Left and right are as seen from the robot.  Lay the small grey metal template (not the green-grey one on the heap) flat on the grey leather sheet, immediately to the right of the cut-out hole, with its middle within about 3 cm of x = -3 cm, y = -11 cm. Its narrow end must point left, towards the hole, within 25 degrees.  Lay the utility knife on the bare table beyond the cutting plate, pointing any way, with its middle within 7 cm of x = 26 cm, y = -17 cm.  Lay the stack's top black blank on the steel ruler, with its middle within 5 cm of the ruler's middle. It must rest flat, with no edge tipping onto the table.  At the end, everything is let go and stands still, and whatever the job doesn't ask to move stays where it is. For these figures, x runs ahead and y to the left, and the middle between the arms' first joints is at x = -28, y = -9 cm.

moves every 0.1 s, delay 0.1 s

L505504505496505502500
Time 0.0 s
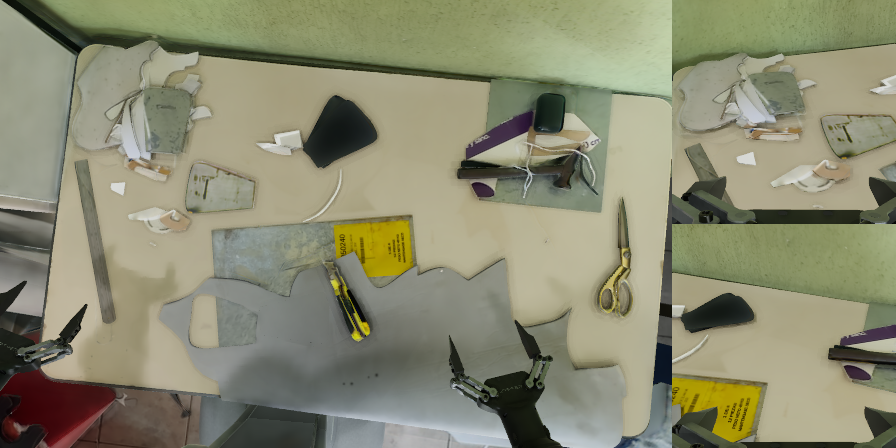C587 R555683219481557580598502522102e541644073 L393683232529558576594498465102e377636086

L511508510493510503500
L517511516490517506500e427490553
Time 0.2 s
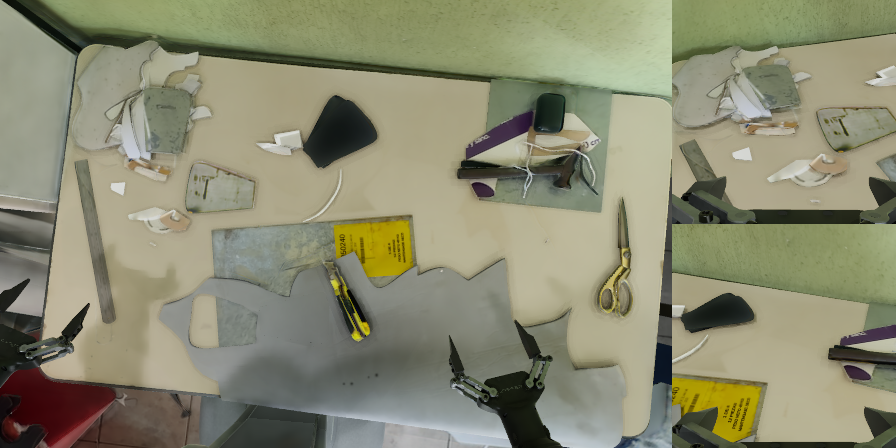C587 R555683219481557580598502522102e541644073 L394684234532562572592498461102e371635090

L519517518486521508500e398454580
L519519521485525512500
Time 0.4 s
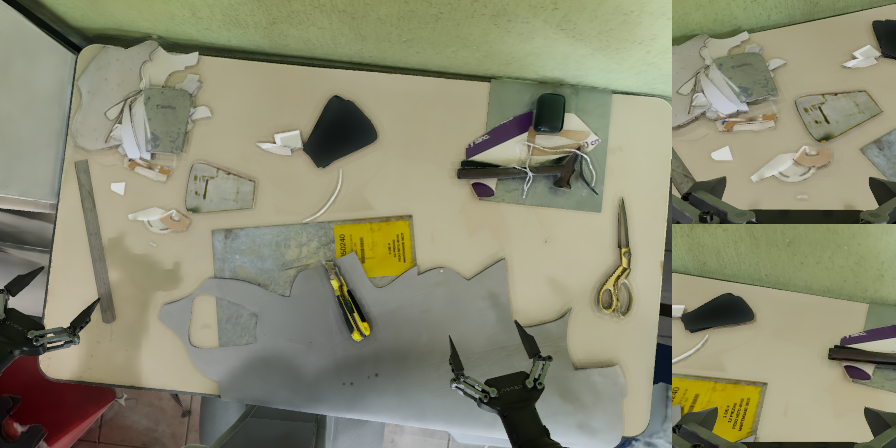C587 R555683219481557580598502522102e541644073 L399686237539569562586498449102e355631103

L518524519484526515500
L518523521485526516500e456423635
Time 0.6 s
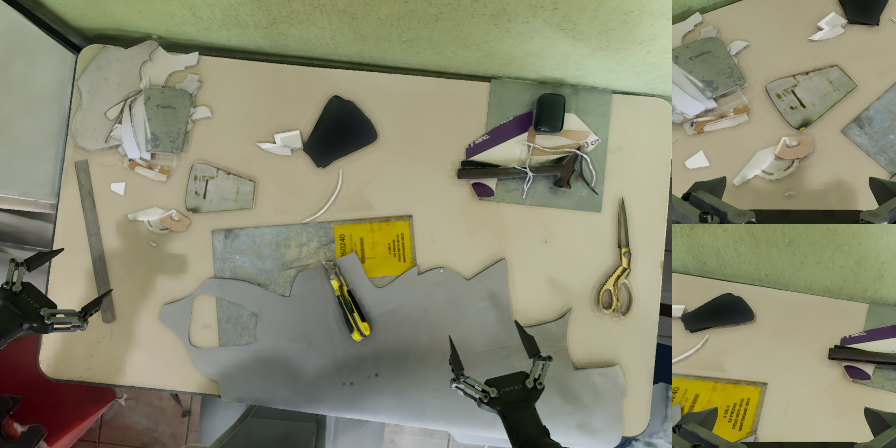C587 R555683219481557580598502522102e541644073 L404690242542578546575498434102e335616126

L518523522487526517500
L518523525489525518500
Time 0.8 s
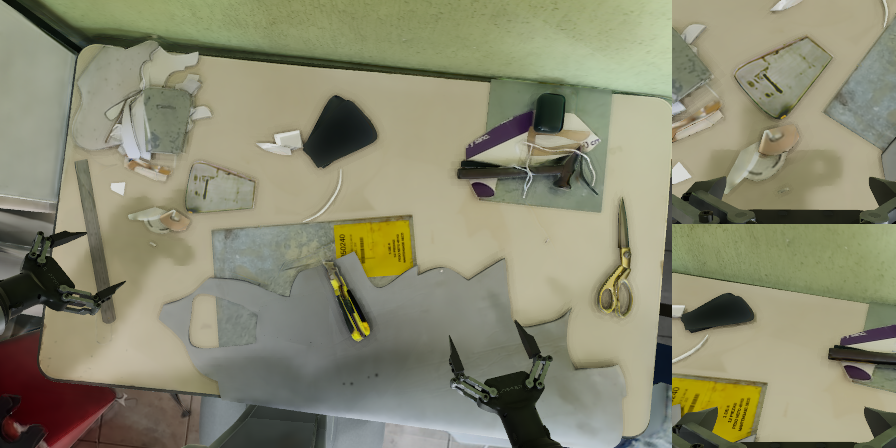C587 R555683219481557580598502522102e541644073 L409694246541587529561498420102e328600155

L519523527491526519500
L521525530493526521500
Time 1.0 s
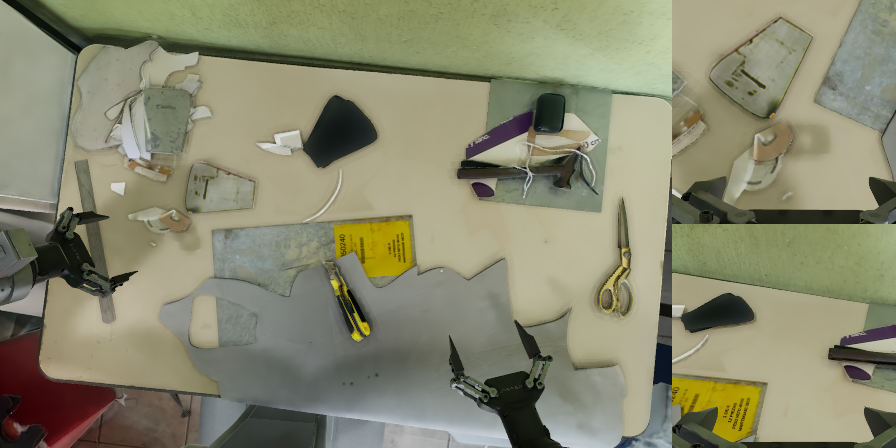C587 R555683219481557580598502522102e541644073 L414699251533593515544499410102e333586183

L524527533494525521500e588458606
L529526537497524519500e600471589
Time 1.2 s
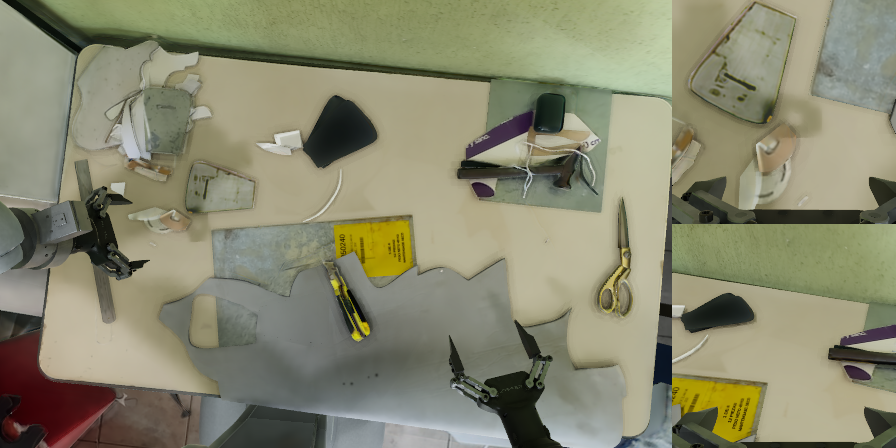C587 R555683219481557580598502522102e541644073 L419704256521598505526499403102e348576206

L527528540499523519500
L524526534500518515500
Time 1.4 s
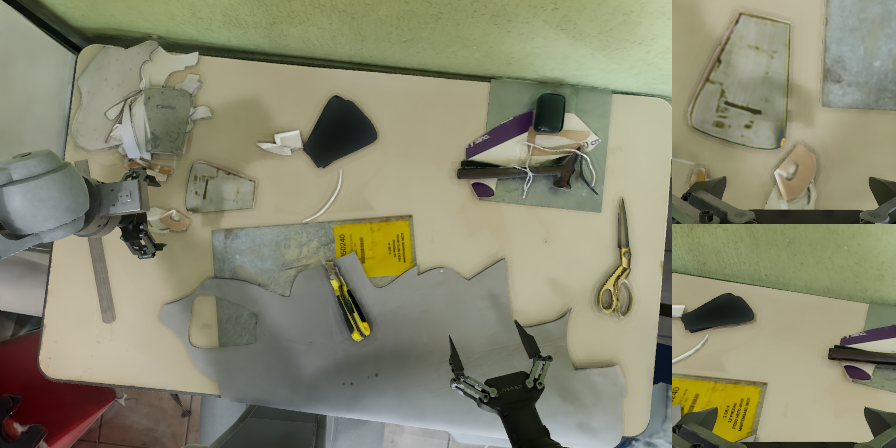C587 R555683219481557580598502522102e541644073 L426709263507600500508499400102e368571223

L523521532501513511500
L516515524501509508500e557502519
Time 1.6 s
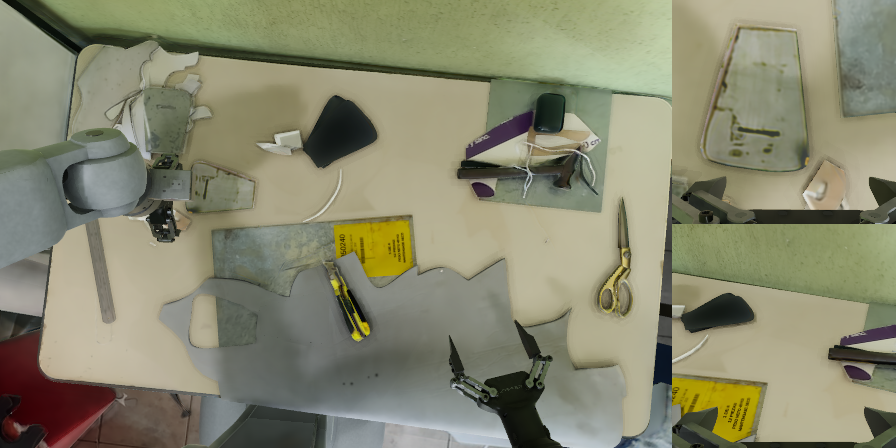C587 R555683219481557580598502522102e541644073 L431714269497600499495499400102e385572232

L513511518501506505500e547499512
L502505512502503503500
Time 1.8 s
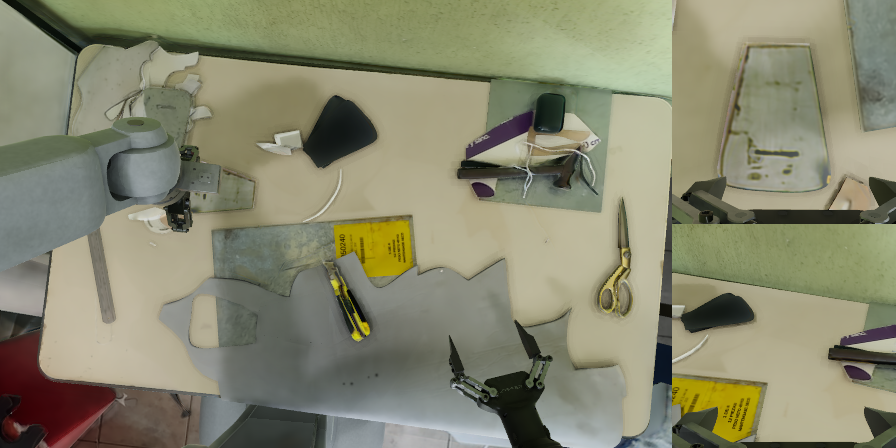C587 R555683219481557580598502522102e541644073 L435717273493600500489499401102e395573236

L499502505
L498502500
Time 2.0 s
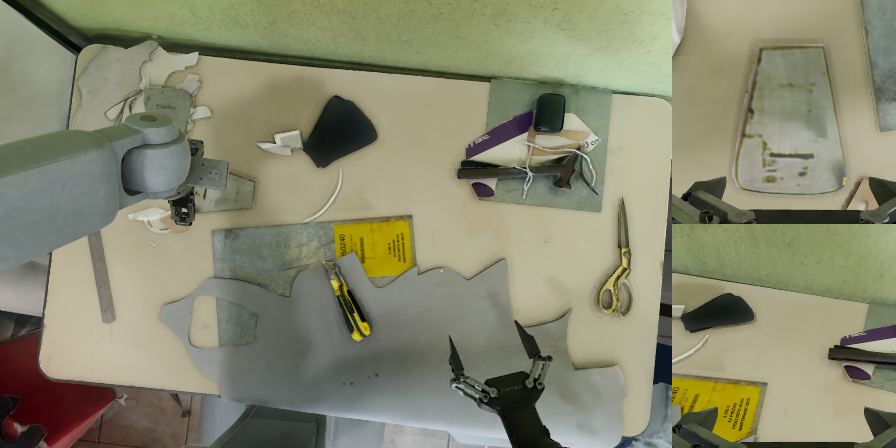C587 R555683219481557580598502522102e541644073 L436718275491600501488500401102e399573237

L499501499
L499501499
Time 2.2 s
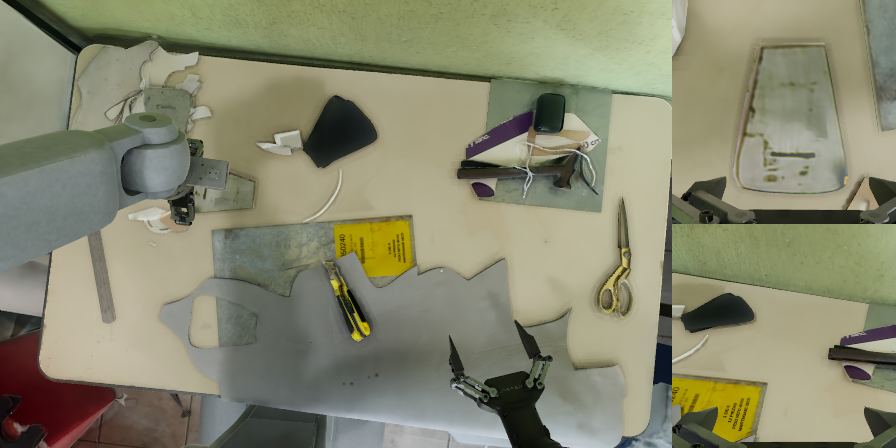C587 R555683219481557580598502522102e541644073 L436718276491600502488500401102e399573237

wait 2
L506509500
L513518501
L516523501
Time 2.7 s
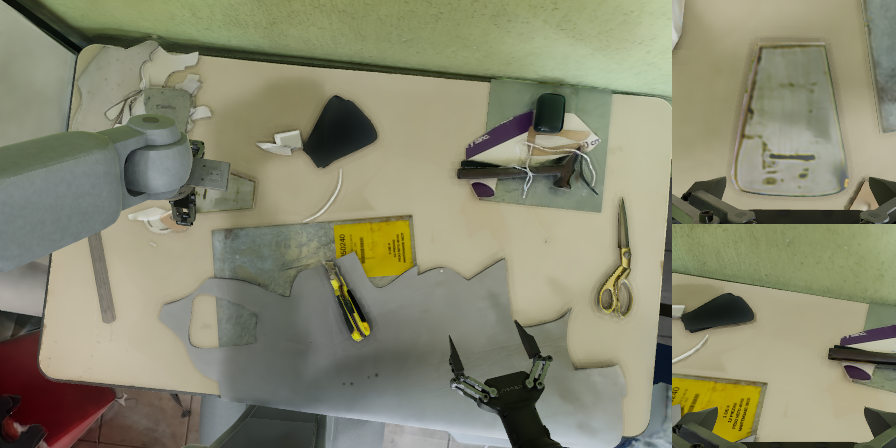C587 R555683219481557580598502522102e541644073 L437720275491600501488500401102e400575237

L515523503
L509520503e516515504
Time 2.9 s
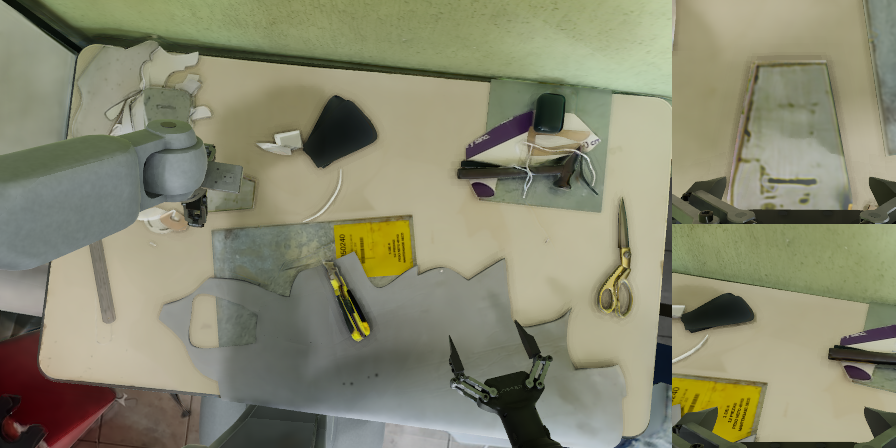C587 R555683219481557580598502522102e541644073 L440725275491600501487500401102e403579239

L506515503e514511503
L501510504
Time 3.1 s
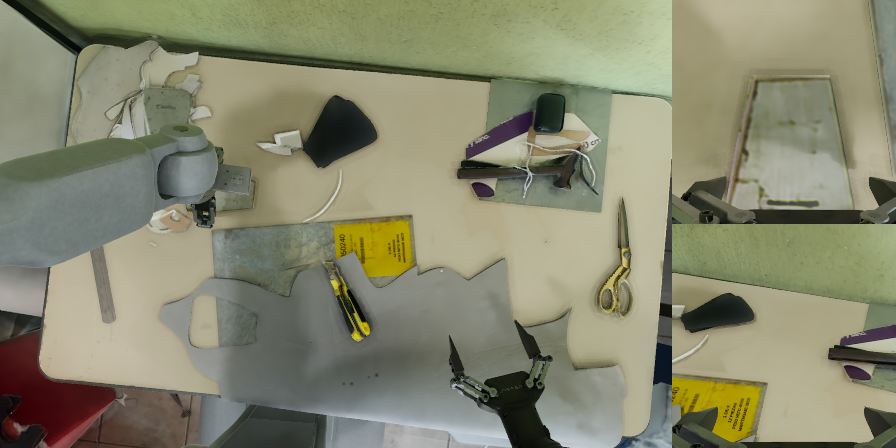C587 R555683219481557580598502522102e541644073 L442729275491600501487500401102e406582239

L500508502
L500505501
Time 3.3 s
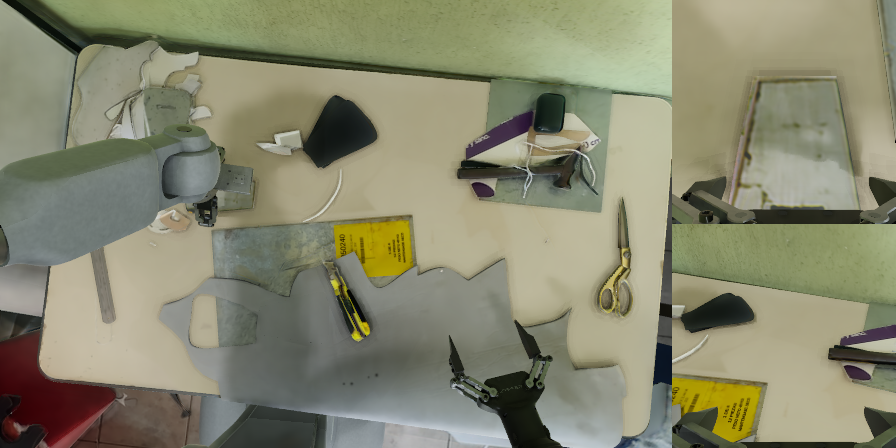C587 R555683219481557580598502522102e541644073 L442731275491600501488500401102e407584240

L501504501
L501502502
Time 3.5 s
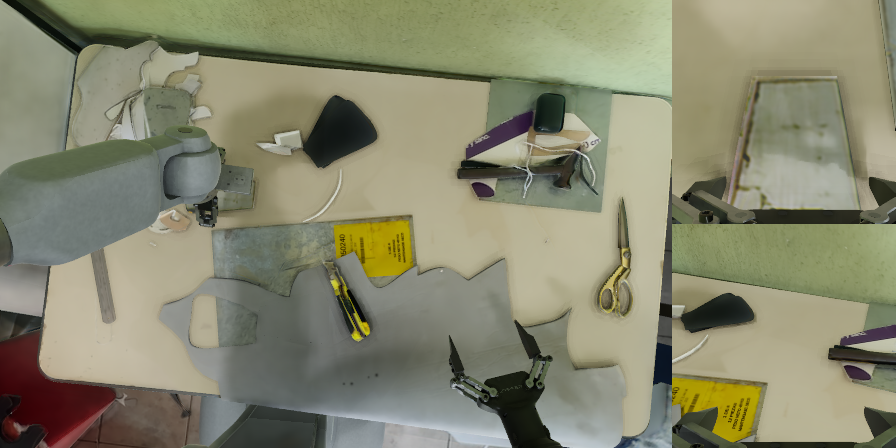C587 R555683219481557580598502522102e541644073 L442732275491600501488500401102e407584240

hold
hold
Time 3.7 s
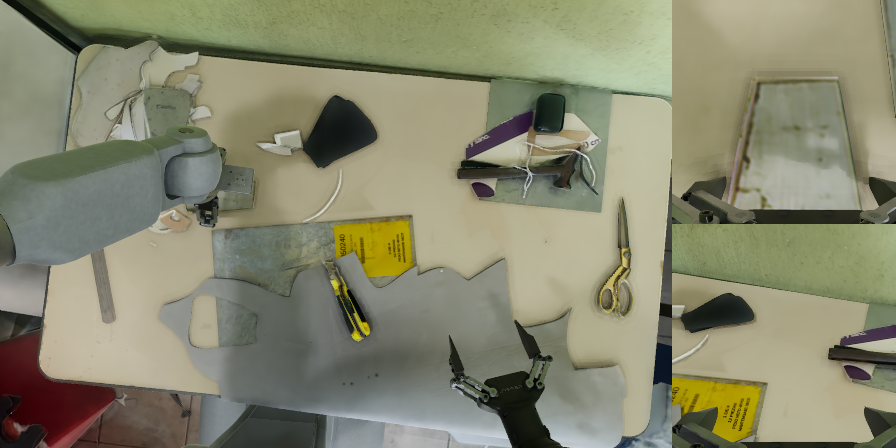C587 R555683219481557580598502522102e541644073 L442733276491600501488500401102e408585240

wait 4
L500498500499500500492
L500497500499500500492
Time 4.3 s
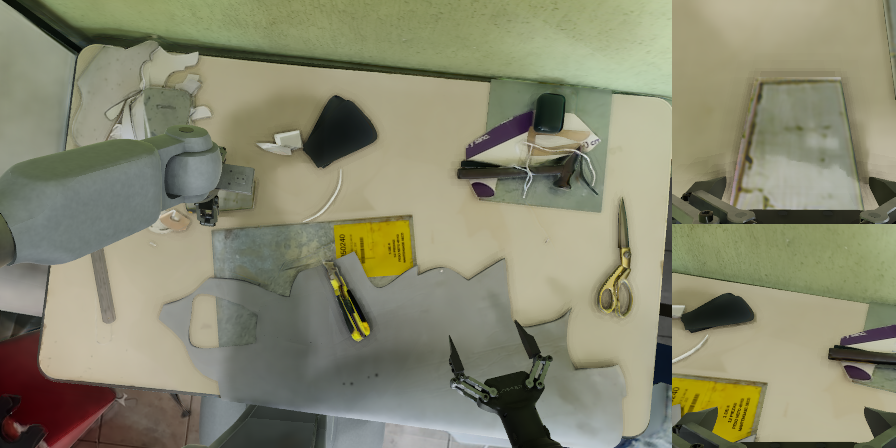C587 R555683219481557580598502522102e541644073 L442733276491600501488500401101e408585240

L500497501501500500486
L500497500501500500490
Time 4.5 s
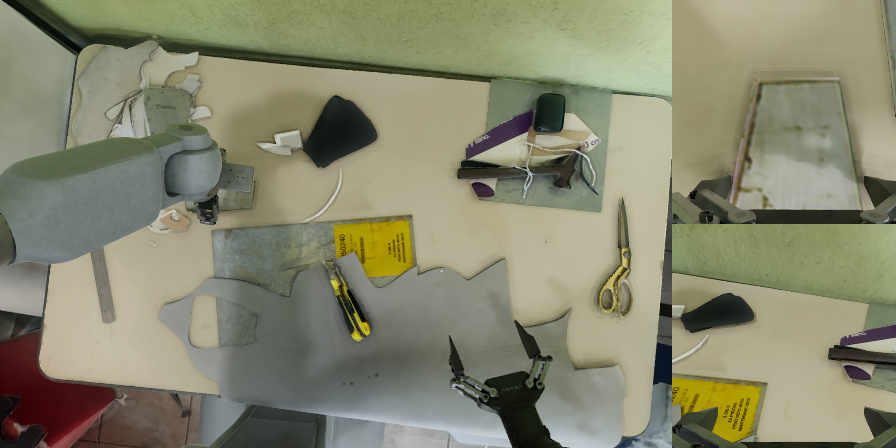C587 R555683219481557580598502522102e541644073 L442732276491600501488500401094e408584240

L500498500500500500483
L500499501500500500486e505497500
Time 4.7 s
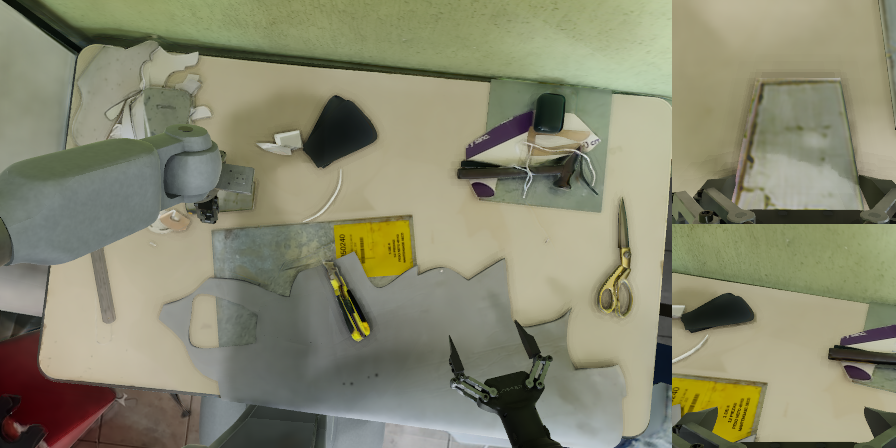C587 R555683219481557580598502522102e541644073 L442732276491600501487500401089e408584240

L500499501500500500487e504497500
L499499501500500500487
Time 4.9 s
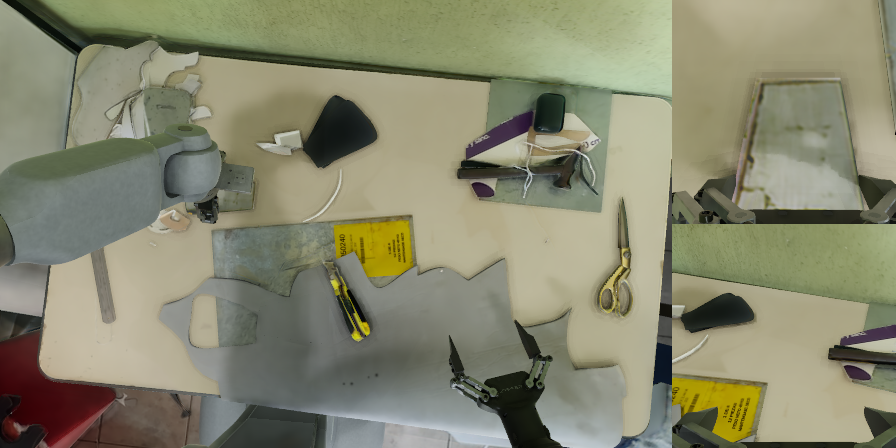C587 R555683219481557580598502522102e541644073 L442732275491600501488500401089e408584240

L499496501
L501493501
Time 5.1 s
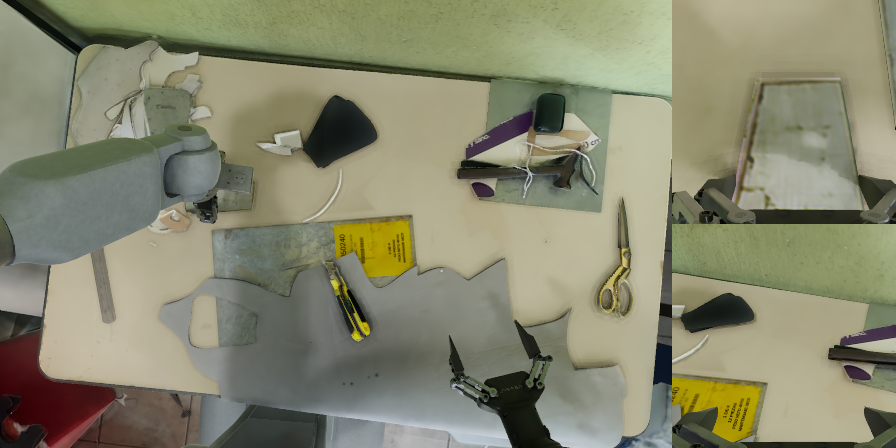C587 R555683219481557580598502522102e541644073 L442732276491600501488500401089e408583240

L502486499
L502481497
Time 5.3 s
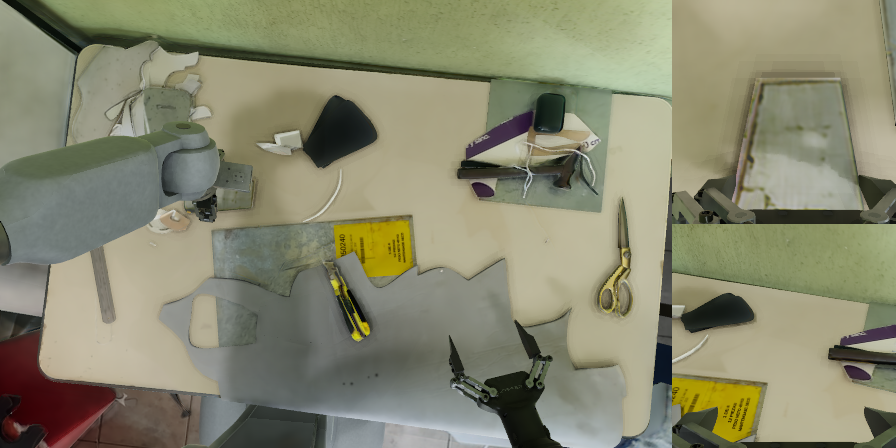C587 R555683219481557580598502522102e541644073 L442730276491600501488500401089e408582240

L504477494
L505477492
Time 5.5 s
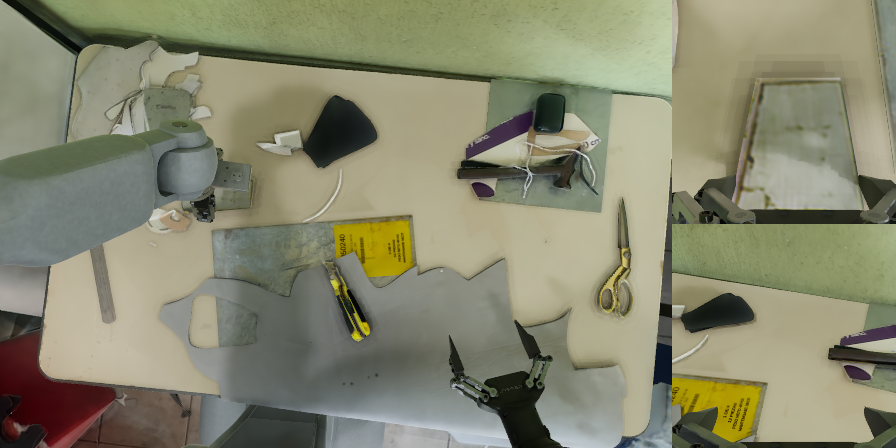C587 R555683219481557580598502522102e541644073 L442726276491600501488500401089e407579239

L504486493
L501496496
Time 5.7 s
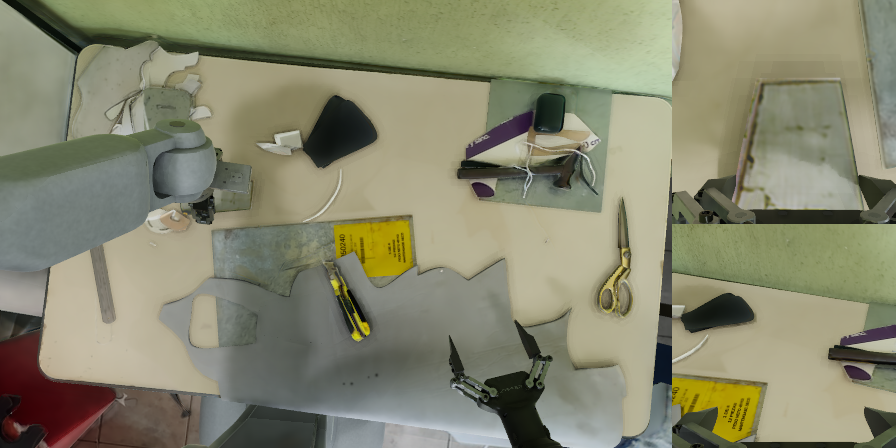C587 R555683219481557580598502522102e541644073 L443722275491600501488500401089e407575238

L500500498
hold
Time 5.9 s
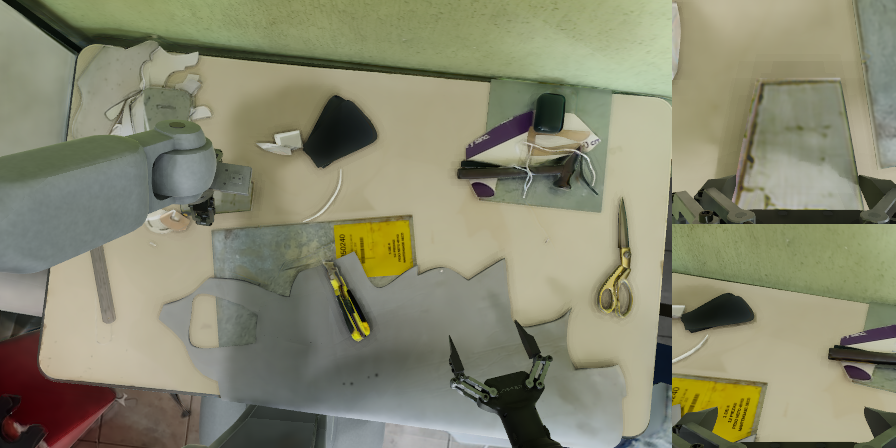C587 R555683219481557580598502522102e541644073 L443721274491600501487500401089e406575238

hold
L504496492500507500490
L507492486500513500490
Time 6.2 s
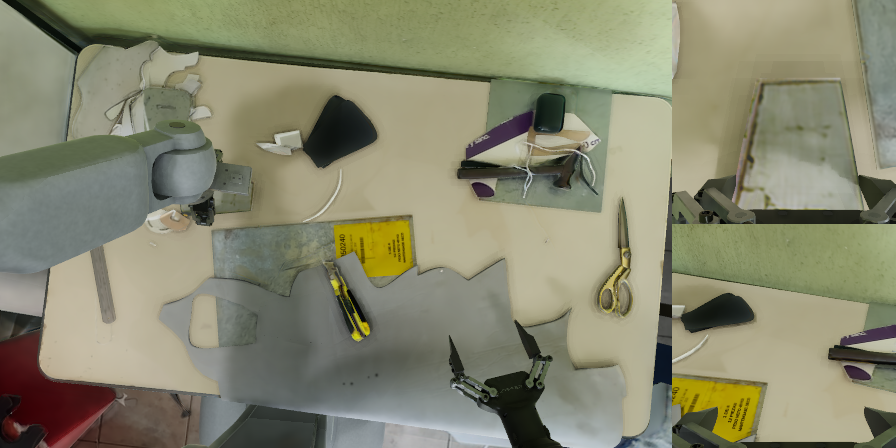C587 R555683219481557580598502522102e541644073 L443721274491600501486500401089e407574238

L512489478500521500490
L514487473500527501490
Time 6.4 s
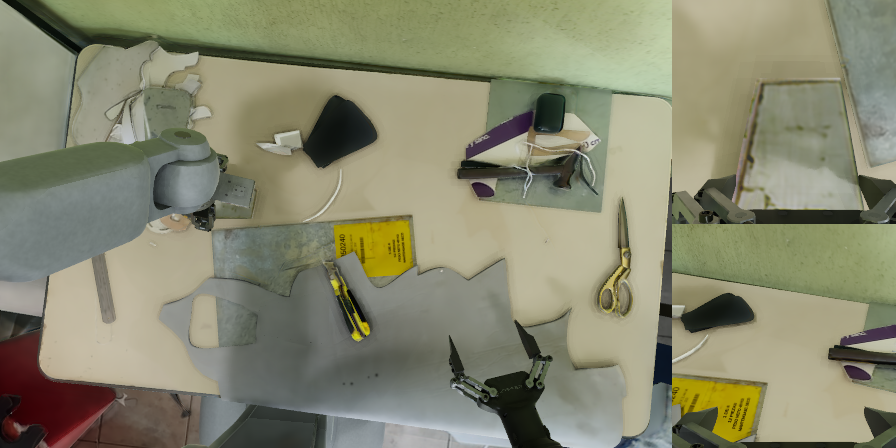C587 R555683219481557580598502522102e541644073 L445719271492600503474500403089e408571237

L516488468499531501490
L516489467499533500490e499487495
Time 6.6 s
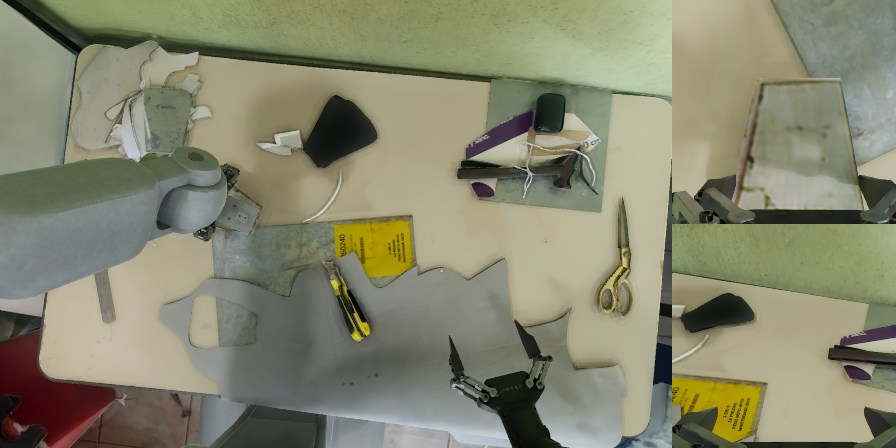C587 R555683219481557580598502522102e541644073 L449716266492600505454501411089e410567236

L514492468499533500490e493493497
L517494466498532499490
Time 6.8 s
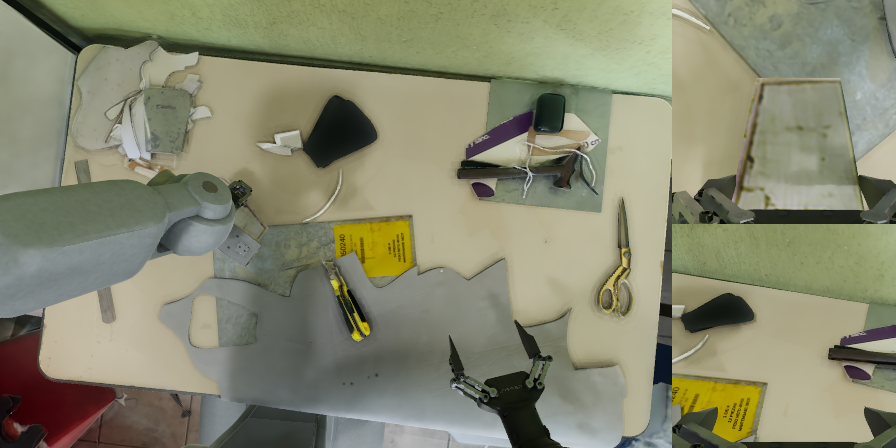C587 R555683219481557580598502522102e541644073 L451714260493599507434501425089e411564235

L517495468499533500490
L515496470499534501490e499498499
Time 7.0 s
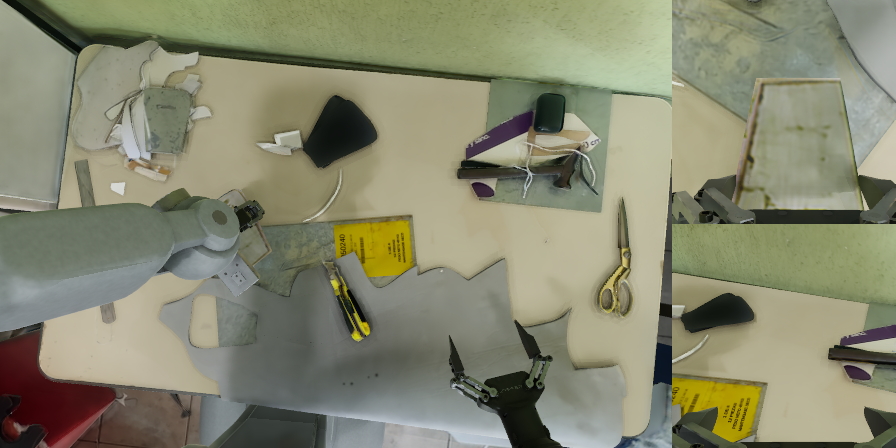C587 R555683219481557580598502522102e541644073 L455713254495600508418501443089e411562234

L512498470499533501490e491504502
L515500469498532499490
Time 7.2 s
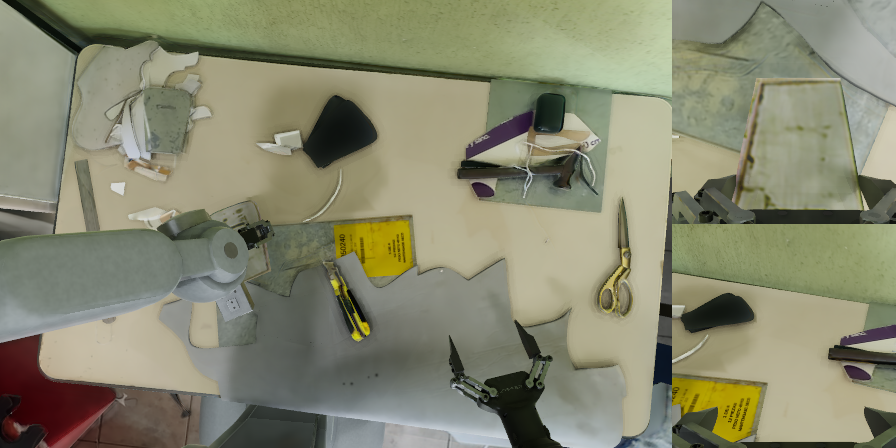C587 R555683219481557580598502522102e541644073 L458712250496599510406500466089e412561234

L515500468498533500490
L513500471500533500490e500504502
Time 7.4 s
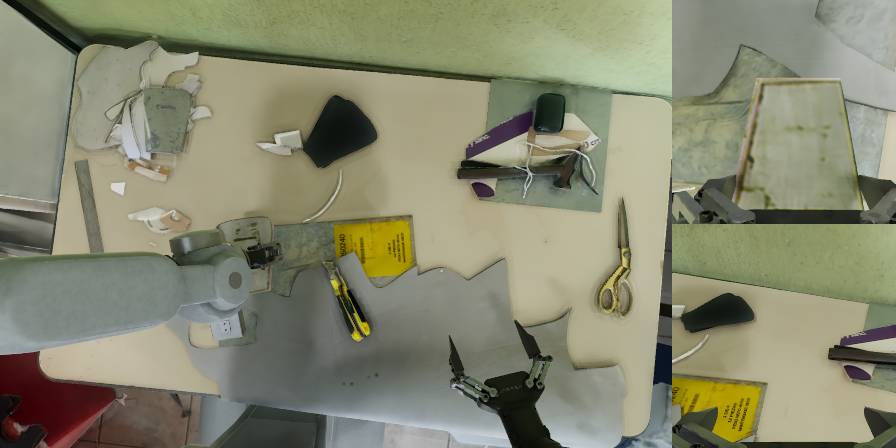C587 R555683219481557580598502522102e541644073 L462712244499600509401500490089e412561234

L512501472500533500490e492510504
L514502468498532500490
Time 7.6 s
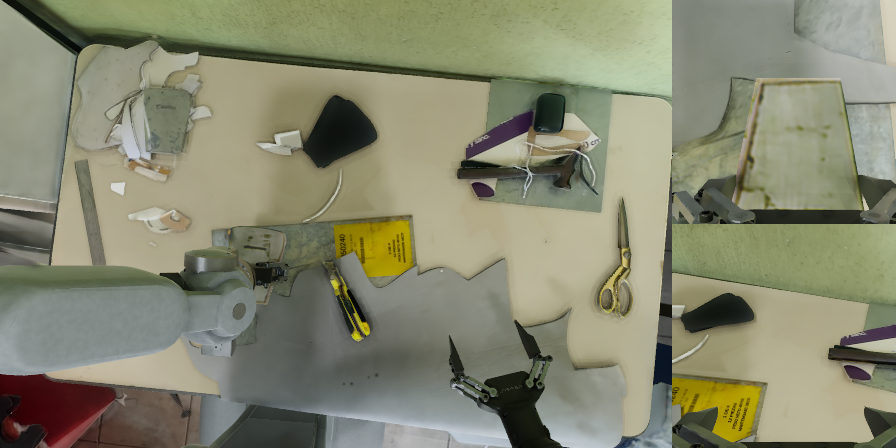C587 R555683219481557580598502522102e541644073 L464712239501599511401500515089e413561234

L515500470499533501490
L513499471499533501490e500508503
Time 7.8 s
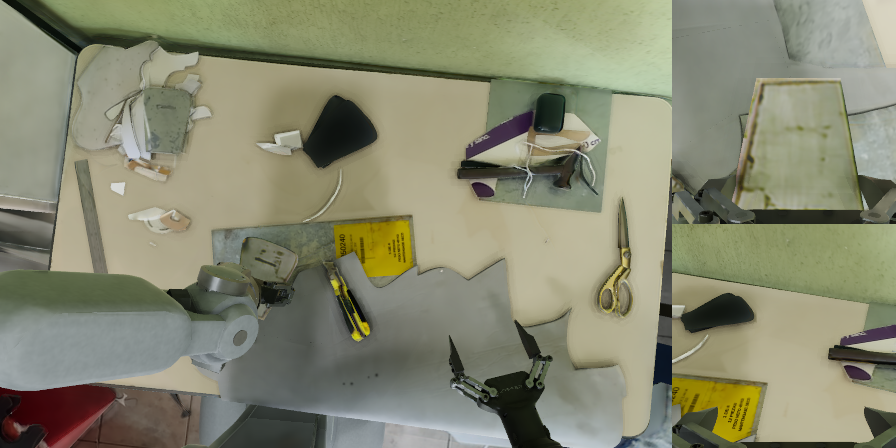C587 R555683219481557580598502522102e541644073 L468712233504599509408500538089e414562235

L512500471499533501490e491515506
L514501469499532500490
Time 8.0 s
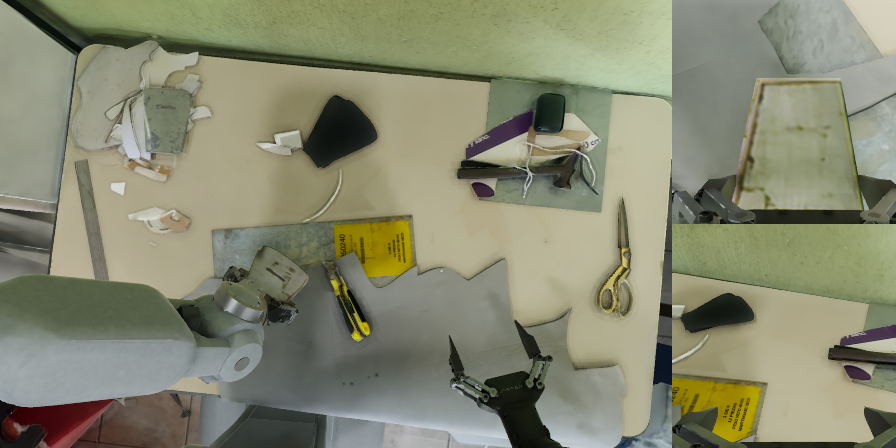C587 R555683219481557580598502522102e541644073 L470712228505600508420499560089e415563235

L516502469499533500490
L514504469499533501490e504516505
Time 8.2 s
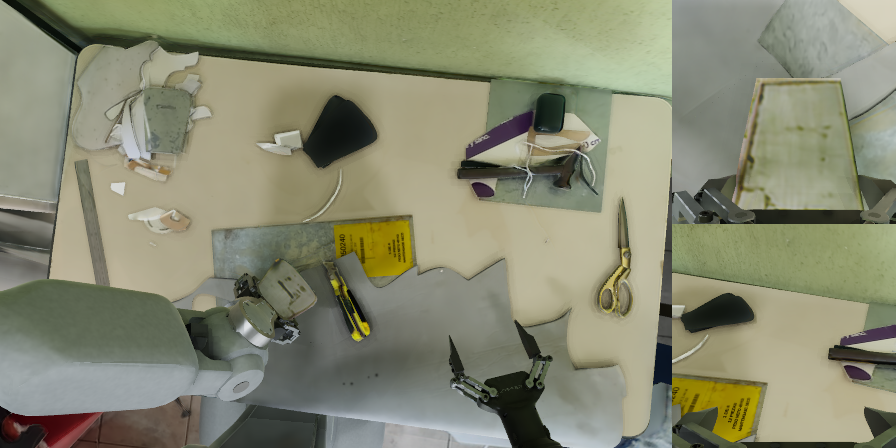C587 R555683219481557580598502522102e541644073 L474712222507600507437499578089e415565236

L513511472499532501490e499528509
L514517470498531500490
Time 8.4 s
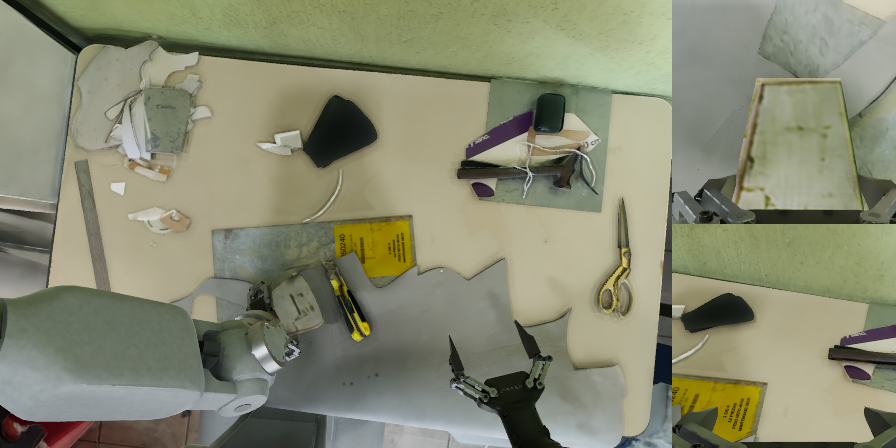C587 R555683219481557580598502522102e541644073 L477713217508600505459499591089e418568237

L510522479499528500490
L504527488500525501490e502533507
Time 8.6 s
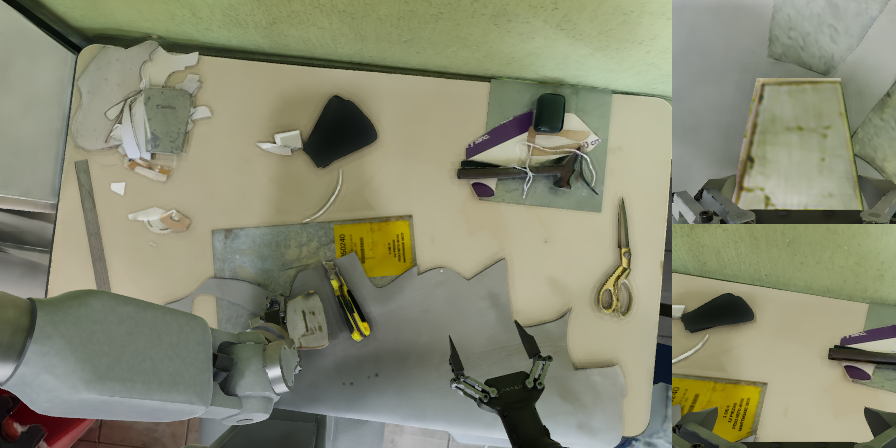C587 R555683219481557580598502522102e541644073 L480717211510600502481500598089e419573238

L499526495500519501490e493535507
L501522495499514500490
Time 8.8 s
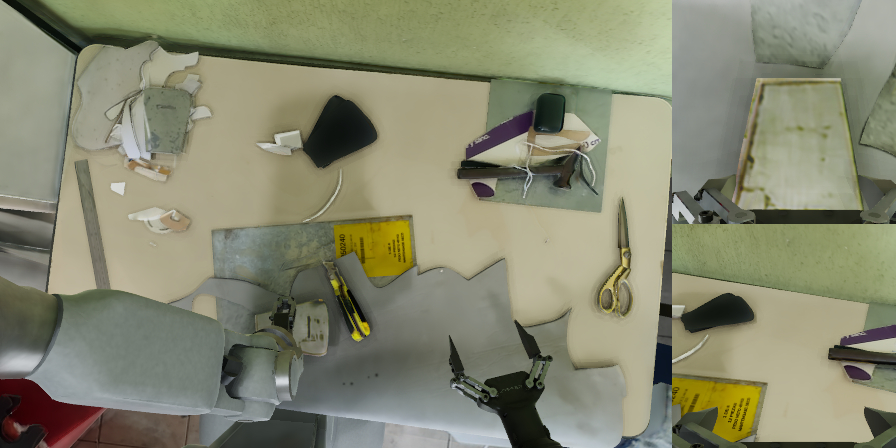C587 R555683219481557580598502522102e541644073 L481722209509600501499499600089e421579239

L499516500500508501490
L497514500e498516502
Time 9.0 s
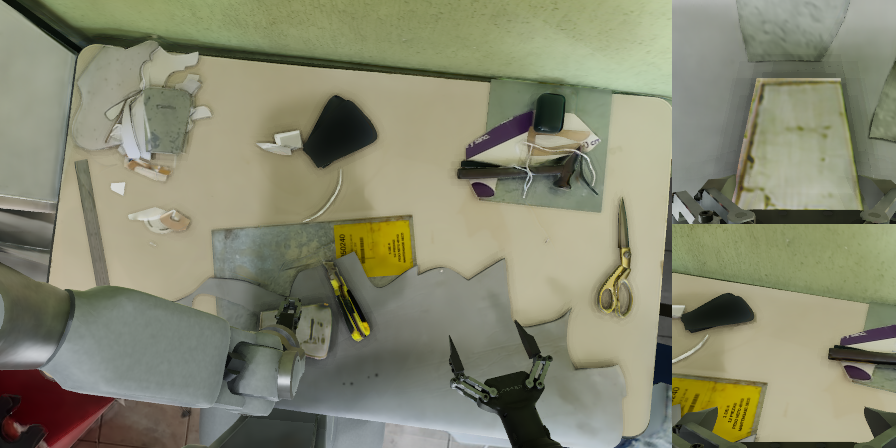C587 R555683219481557580598502522102e541644073 L482726208510600500508500600089e420583240

L498510501e493515502
L500507500
